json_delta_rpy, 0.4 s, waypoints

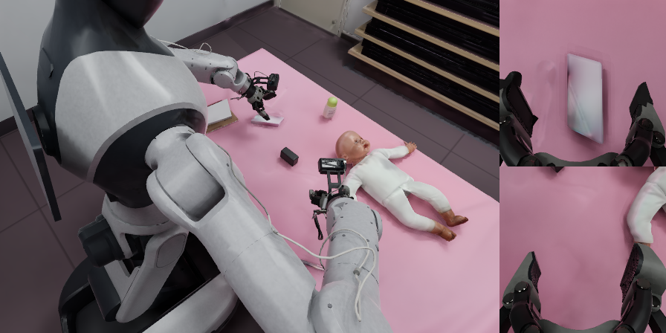R 363 -285 169, 47 57 -67, 78 -63 1, 90. L 531 165 83, 55 -49 -68, -74 -66 -12, 104. Camera -83 -490 900, 36 47 -81, 79 -61 0

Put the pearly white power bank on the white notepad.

{"right": {"grip": 0.74}, "left": {"position": {"x": 9.1, "y": -7.4, "z": 0.3}, "rotation": {"roll": 0.2, "pitch": 0.4, "yaw": -1.5}, "grip": 0.85}}
